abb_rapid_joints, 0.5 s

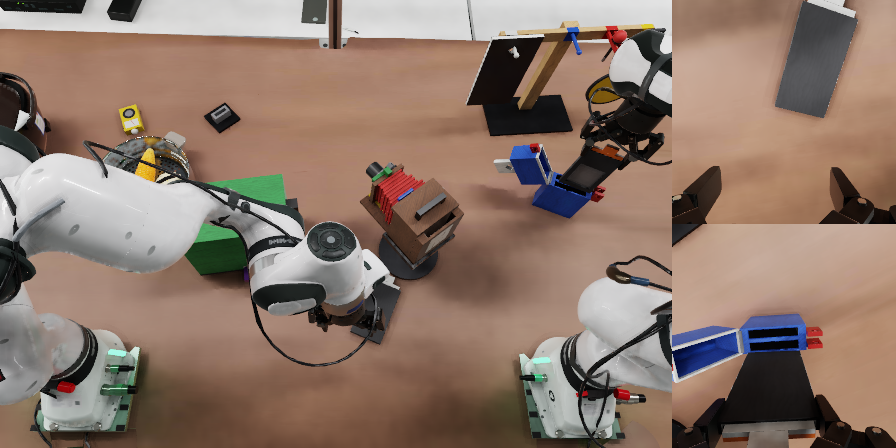R joints -37 -17 27 -138 10 113 9, 407 -580 255, -13 5 -99, -41 -91 1, 77. L joints -55 14 -28 -128 -4 145 -71, 52 -37 139, -14 -10 -98, -11 -99 12, 89. Camera -151 -7 1105, 42 0 -91, 2 -100 1
T_ROB_R: MoveAbsJ [-36.7,-17.5,26.5,-137.5,10.3,113.3,8.5], vmax, fine, tool0;
T_ROB_R: g_MoveTo 76.7;
T_ROB_L: MoveAbsJ [-55.1,13.8,-27.9,-128.1,-4.1,145.3,-71.0], vmax, fine, tool0;
T_ROB_L: g_MoveTo 89.3;

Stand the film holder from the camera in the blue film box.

T_ROB_R: MoveAbsJ [-37.1,-15.7,26.8,-135.7,9.7,112.6,7.4], vmax, fine, tool0;
T_ROB_R: g_MoveTo 36.6;
T_ROB_L: MoveAbsJ [-60.8,29.4,-21.2,-110.5,13.6,138.3,-68.6], vmax, fine, tool0;
T_ROB_L: g_MoveTo 89.6;
